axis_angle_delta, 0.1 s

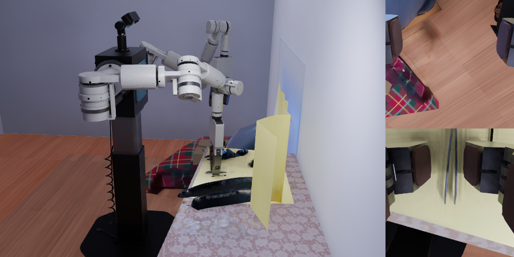R 448 -46 9, -1 0 -100, 21 -98 0, 41. L 443 432 218, -8 -4 -100, -64 -77 8, 102. Camera 523 -1774 866, -10 93 -34, 99 11 0

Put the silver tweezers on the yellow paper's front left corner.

right position: -0.1 0.0 -0.2; rotation: 0.58 -0.44 0.68 0.2; gripper: 4.1
left position: 0.0 0.0 0.0
